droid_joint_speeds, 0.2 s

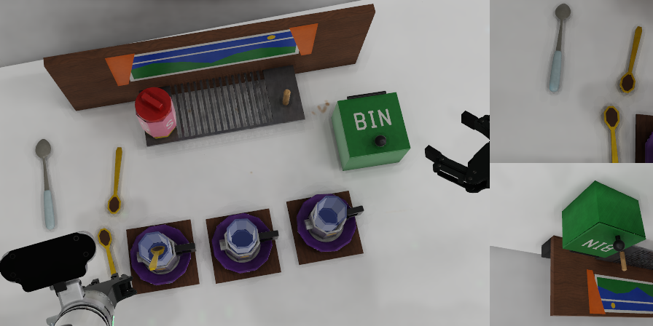R joints 8 54 25 100 -114 -29 -183, 377 -247 210, 76 49 -42, -54 84 0, 61. L joints -27 -84 -36 -117 -25 81 98, 289 228 68, 34 5 -94, 12 -99 -1, 21. Camera 174 51 929, 29 -5 -96, -16 -99 0

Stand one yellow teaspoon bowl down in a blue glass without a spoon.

[0.00, 0.00, 0.00, 0.00, 0.00, 0.00, 0.00, 0.02, 0.05, -0.04, -0.05, 0.02, 0.01, 0.02, 0.07, 0.68]
